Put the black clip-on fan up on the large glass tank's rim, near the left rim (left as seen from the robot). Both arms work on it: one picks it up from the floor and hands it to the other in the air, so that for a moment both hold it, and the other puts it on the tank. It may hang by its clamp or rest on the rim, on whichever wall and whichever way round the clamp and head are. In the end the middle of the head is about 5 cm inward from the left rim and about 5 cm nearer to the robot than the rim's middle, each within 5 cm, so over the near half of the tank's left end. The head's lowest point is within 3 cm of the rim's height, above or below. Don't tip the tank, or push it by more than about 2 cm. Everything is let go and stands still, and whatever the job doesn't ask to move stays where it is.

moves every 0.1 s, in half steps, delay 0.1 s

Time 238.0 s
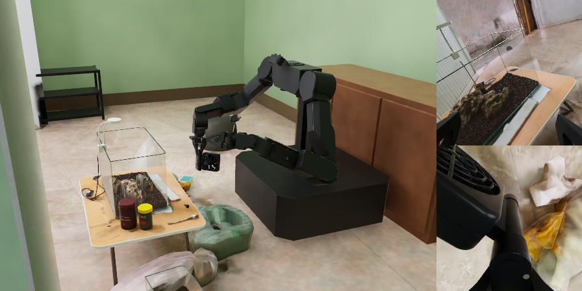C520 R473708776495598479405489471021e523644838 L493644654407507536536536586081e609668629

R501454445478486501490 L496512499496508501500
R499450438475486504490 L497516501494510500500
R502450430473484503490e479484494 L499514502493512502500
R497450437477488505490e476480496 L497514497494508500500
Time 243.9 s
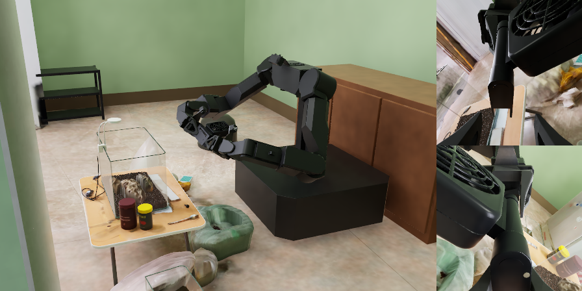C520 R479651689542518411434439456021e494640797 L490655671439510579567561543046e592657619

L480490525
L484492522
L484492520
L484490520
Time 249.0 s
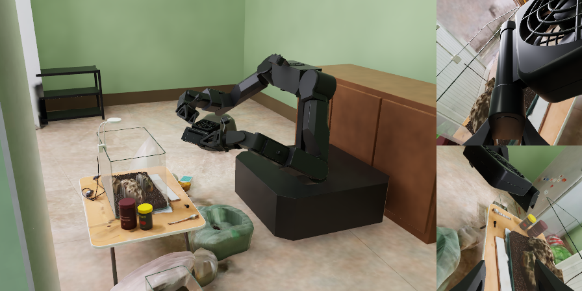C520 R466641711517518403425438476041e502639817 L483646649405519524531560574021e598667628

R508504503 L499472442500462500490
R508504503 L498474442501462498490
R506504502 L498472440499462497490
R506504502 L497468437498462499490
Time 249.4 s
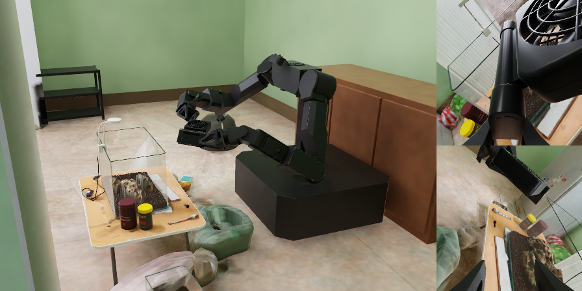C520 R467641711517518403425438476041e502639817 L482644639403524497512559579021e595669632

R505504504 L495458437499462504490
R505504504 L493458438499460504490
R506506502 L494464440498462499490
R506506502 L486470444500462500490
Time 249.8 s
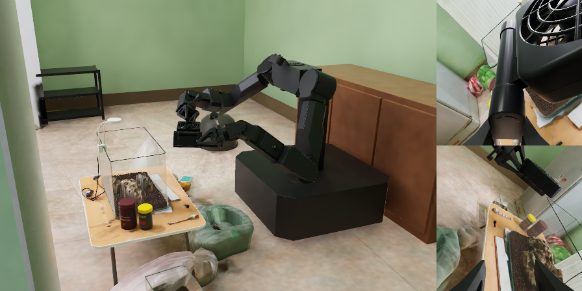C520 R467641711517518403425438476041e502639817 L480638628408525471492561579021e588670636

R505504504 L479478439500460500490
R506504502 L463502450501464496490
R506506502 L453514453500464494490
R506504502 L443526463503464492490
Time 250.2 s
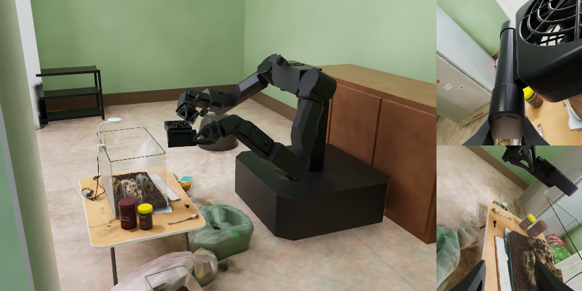C520 R467641711517518403425438476041e502639817 L475635617420523444469563571021e576669641

R506506502 L439530468502466494490
R506504502 L455528482504480495490
R505504504 L464532481503484492490
R506506502 L472528473500480494490
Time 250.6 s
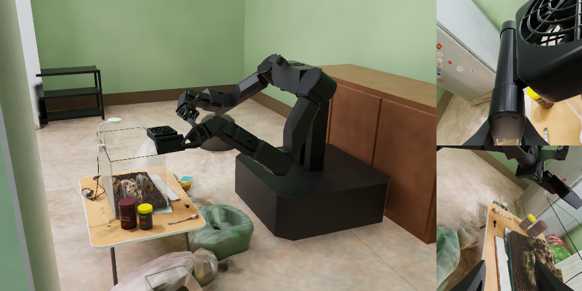C520 R467641711517518403425438476041e502639817 L466638613432524431457564564021e564667646

R506506502 L468526478502482494490
R505506504 L479518488501488496490
R505506504 L491524490501494496490
R505506504 L500526487
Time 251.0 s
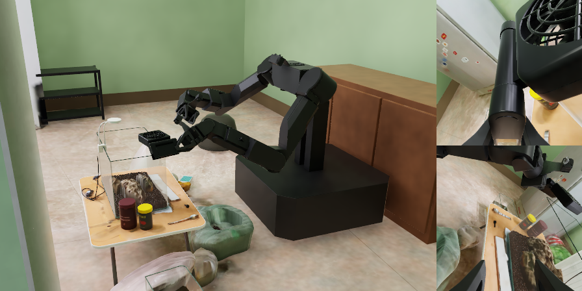C520 R467641711517518403425438476041e502639817 L461641611438526426453564561021e560665649

R505506504 L501526490
R505506504 L503526491
R506504500 L505526493
R504502499 L505528493
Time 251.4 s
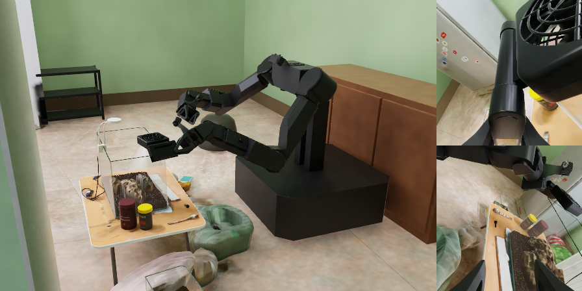C520 R467641711517518403425439475041e502640817 L460642610438525425453564561021e559665649

L506528494
L506526494
L506526494
L506526494
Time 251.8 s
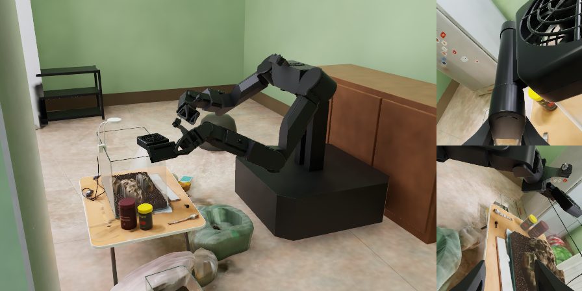C520 R467641711517518403425438475041e502640817 L460643610438525425452563561021e559665649

L508524494
L508522494
L508520494
L508520494
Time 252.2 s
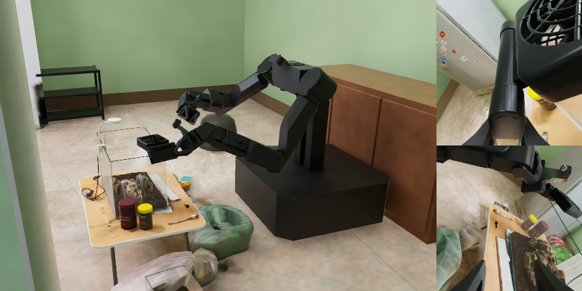C520 R467641711517518403425439475041e502640817 L460644610438525425452564561021e560666649

L508518494
L506516494
L505510493
L505510493
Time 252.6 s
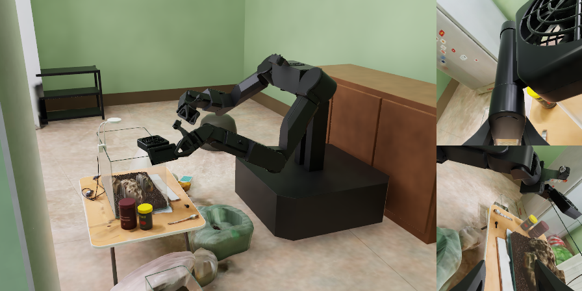C520 R467641711517518403425439475041e502640817 L460645610439526425453564561021e560666650

L505510493
L505510493
L505510493
L505508493
L504506495
L504504495
L504500495
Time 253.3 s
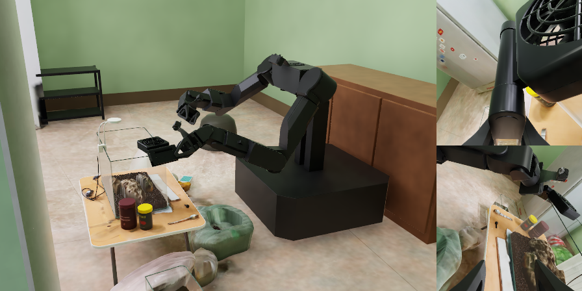C520 R467641711517518403425439475041e502640817 L460646610439526425453564561021e560666650

L504500495
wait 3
L501500498500498500518
L501500498500500500518
L500500500500500500515
hold
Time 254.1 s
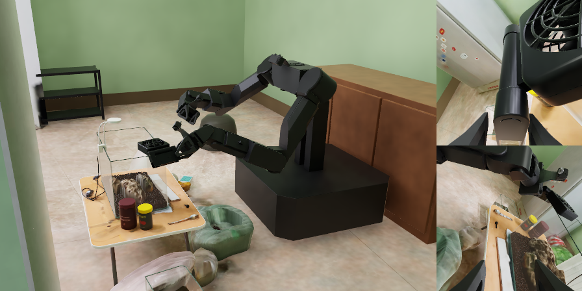C520 R467641711517518403425439475041e502640817 L460646610440526425452564560036e561666650

hold
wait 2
L512494515
L525488530
L531482543
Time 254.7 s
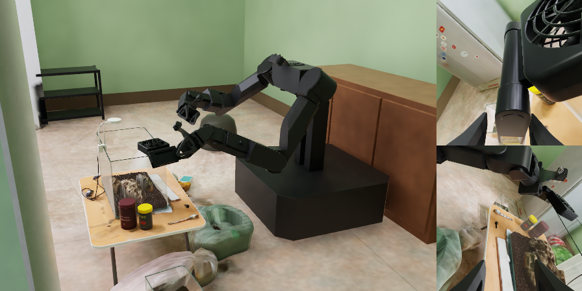C520 R467641711517518403425439475041e502640817 L463646611441527424452564560036e562667650

L530482551
L529478555499504502508
L527478556501504504508
L522478550501504504500
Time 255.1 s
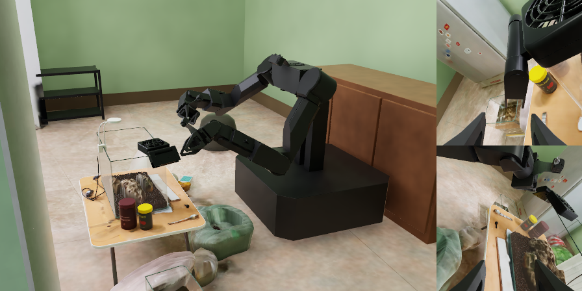C520 R467641711517518403425439475041e502640817 L470643618441526424452565559043e565670652

L511488536
L509488529499504502507
L511492529499502502507
L512492532
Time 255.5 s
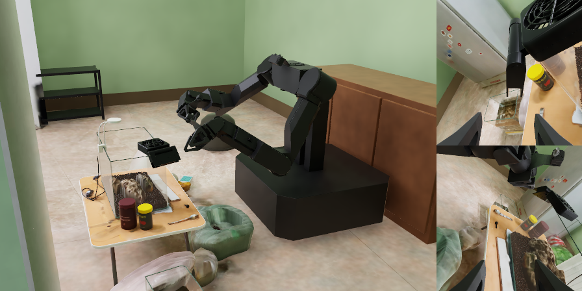C520 R467641711517518403425439475041e502640817 L473641622441525424452565559049e567672654

L508496531
L506492525e502502501
L506492524e503500499
L507492522
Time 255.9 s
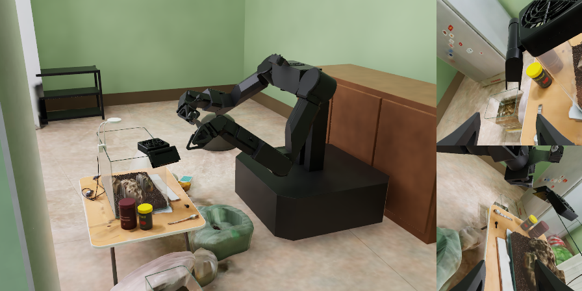C520 R467641711517518403425439475041e502640817 L474641626440526424452565559049e568672655

L510494519
L505498515
L503498510
L502498507
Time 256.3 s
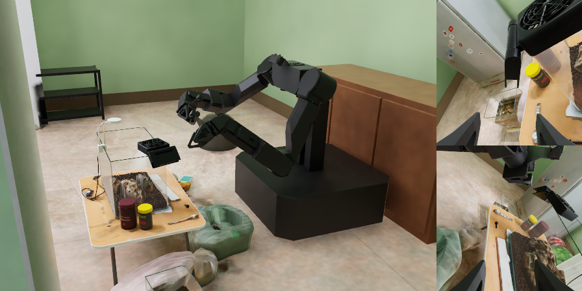C520 R467641711517518403425439475041e502640817 L475640627440526424452564560049e568673655

L502498507
L500500506
L500500506
L501500504
L501500504
L501500504
hold
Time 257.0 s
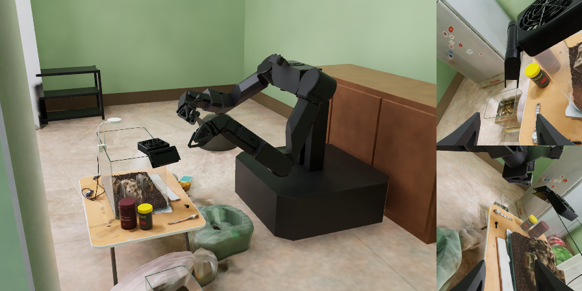C520 R467641711517518403425439475041e502640817 L475640628440526424452564560049e568673655

hold
hold
hold
hold
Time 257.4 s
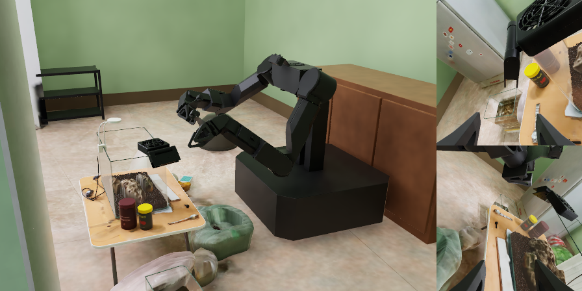C520 R467641711517518403425439475041e502640817 L475640628440525424452564560049e568673655

hold
hold
hold
hold
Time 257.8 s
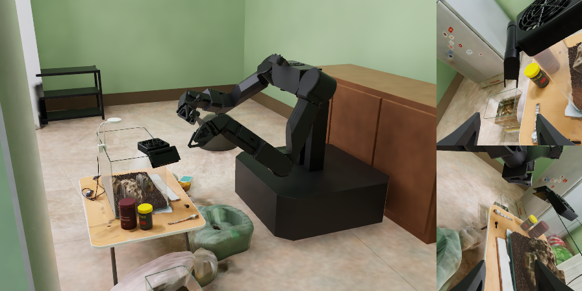C520 R467641711517518403425439475041e502640817 L475640628440525424452564560049e568673655

hold
hold
hold
hold
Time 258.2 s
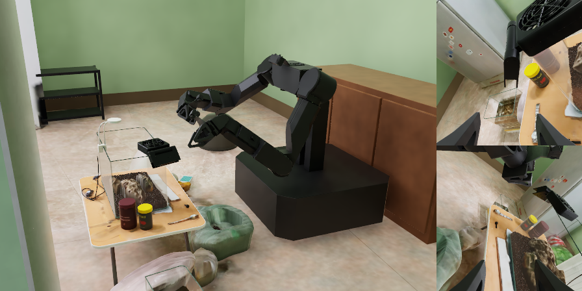C520 R467641711517518403425439475041e502640817 L475640628440525424452564560049e568673655

done
